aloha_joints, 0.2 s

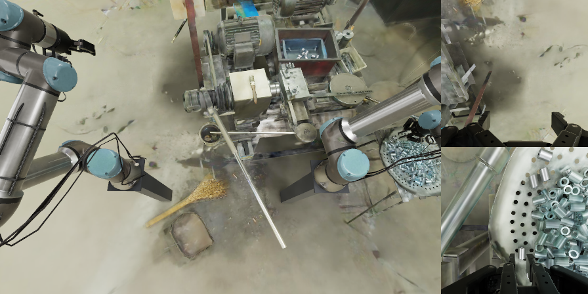R joints 9 -64 120 -142 -83 -180, 243 -947 748, 11 9 -99, -98 -16 -12, 20. L joints 72 -126 113 -103 -82 -15, 376 550 1204, 46 0 -89, 2 100 1, 88. Camera -237 12 1846, 34 2 -94, 1 -100 -2
[1.248, -2.192, 1.964, -1.798, -1.427, -0.264, 1.00, 0.162, -1.119, 2.101, -2.480, -1.444, -3.146, 0.22]

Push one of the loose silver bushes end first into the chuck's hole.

[1.248, -2.192, 1.964, -1.798, -1.427, -0.264, 1.00, 0.163, -1.097, 2.106, -2.507, -1.444, -3.146, 0.22]
